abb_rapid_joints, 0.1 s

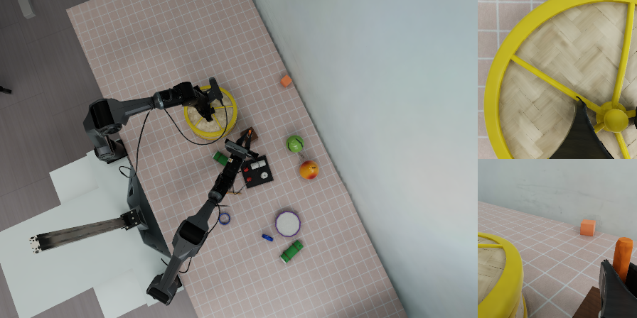R joints 35 147 -103 -6 -36 4, 546 112 95, 77 63 -6, 63 -78 0, 10. L joints -3 110 -90 0 58 -2, 444 272 116, 27 -1 -96, -3 -100 1, 42. Camera 407 -88 1199, 5 11 -99, 91 -42 0
T_ROB_R: MoveAbsJ [34.9,146.8,-102.8,-5.6,-36.0,3.9], vmax, fine, tool0;
T_ROB_R: g_MoveTo 9.6;
T_ROB_L: MoveAbsJ [-3.3,110.2,-90.2,0.1,58.2,-1.9], vmax, fine, tool0;
T_ROB_L: g_MoveTo 41.7;

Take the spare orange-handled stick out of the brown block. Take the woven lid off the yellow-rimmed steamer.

T_ROB_R: MoveAbsJ [34.7,146.9,-102.9,-5.9,-35.5,4.5], vmax, fine, tool0;
T_ROB_R: g_MoveTo 0.0;
T_ROB_L: MoveAbsJ [-3.3,110.2,-89.6,0.4,57.5,-2.8], vmax, fine, tool0;
